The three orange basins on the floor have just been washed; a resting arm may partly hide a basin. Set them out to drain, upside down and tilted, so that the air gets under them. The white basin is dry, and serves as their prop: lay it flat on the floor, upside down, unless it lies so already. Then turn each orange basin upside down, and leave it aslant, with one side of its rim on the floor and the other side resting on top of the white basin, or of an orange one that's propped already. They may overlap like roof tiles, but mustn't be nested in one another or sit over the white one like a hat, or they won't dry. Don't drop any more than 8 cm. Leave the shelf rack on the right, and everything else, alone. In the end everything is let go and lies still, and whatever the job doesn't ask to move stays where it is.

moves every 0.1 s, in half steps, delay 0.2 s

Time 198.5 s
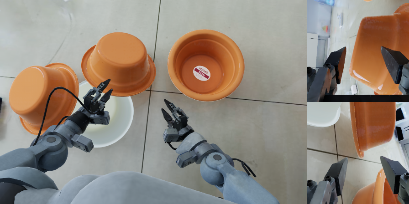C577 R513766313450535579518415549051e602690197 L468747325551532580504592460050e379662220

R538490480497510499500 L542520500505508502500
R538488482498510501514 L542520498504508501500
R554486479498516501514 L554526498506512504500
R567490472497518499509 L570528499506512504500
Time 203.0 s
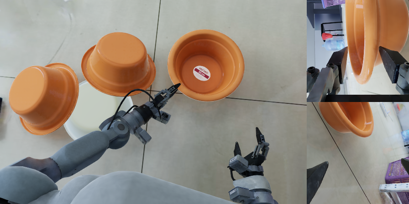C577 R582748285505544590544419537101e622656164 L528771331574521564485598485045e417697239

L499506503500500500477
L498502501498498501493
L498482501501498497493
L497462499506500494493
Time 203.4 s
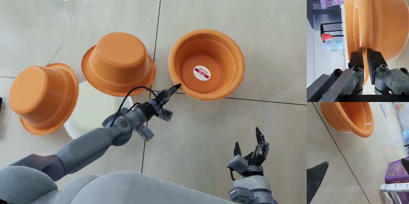C577 R582748285505544590544419537101e622656164 L530772334574522563484598485007e419698241

L494436502511500488494
L494416502514498485495
L496404501514498485500
L496402501512500485500
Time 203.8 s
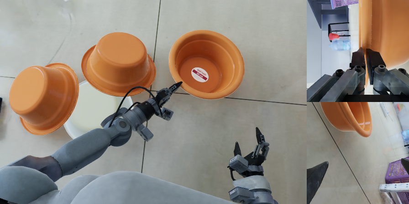C577 R582748285505544590544419537101e622656164 L530762334575514564490599491004e417697239

L498434505507500491500
L498474505
hold
L496500501
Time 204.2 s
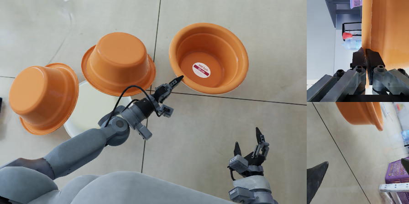C577 R582748285505544590544419537101e622656164 L530748334576504565497600497003e413695238

L497498503
L497498503
hold
hold
hold
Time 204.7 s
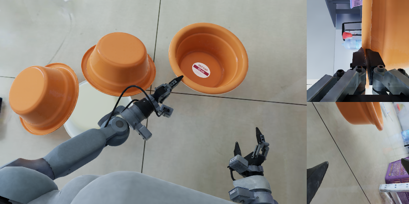C577 R582748285505544590544419537101e622656164 L530748334576504565497600497003e412694237

hold
L491492493490500497497
L485486486481500494497
L477474476472502493497
L475464471465502491497
L472456468465500491497
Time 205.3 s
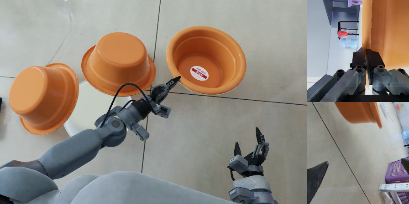C577 R582748285505544590544419537101e622656164 L527747332576509565500599486003e408692236

L475454466465498491497
L475456466463498492497
L475454466465498491497
L474454467466496493497
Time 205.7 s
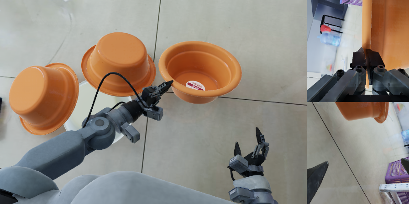C577 R582748285505544590544419537101e622656164 L520741325576523561506591459003e397684231

L475460464464494494497
L475462464466494493497
L475464464466494493497
L474470467465492496497
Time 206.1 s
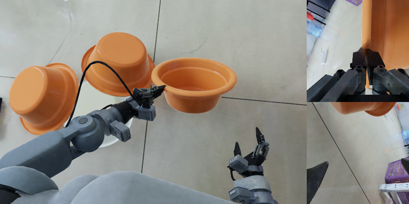C577 R582748285505544590544419537101e622656164 L514734318574535557512576436003e388675228

L474470467465490496497
L471476466465488497497
L469480466465488497497
L469484466467488497497
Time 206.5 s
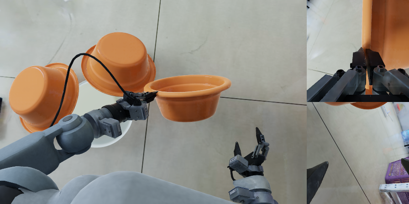C577 R582748285505544590544419537101e622656164 L507729311571548551520555419003e381667225

L465488468468486499497
L463496466467484497497
L462498469468482494497e495476455
L457508468470480494497e500478445
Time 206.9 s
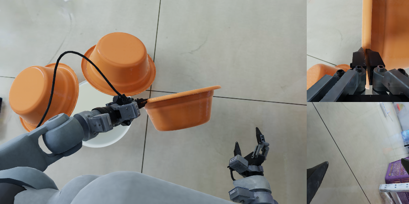C577 R582748285505544590544419537101e622656164 L500727304567559544531532411003e378660220

L455512469471478491497
L454520465470478487497
L453522468471478485497
L449530469475478483497
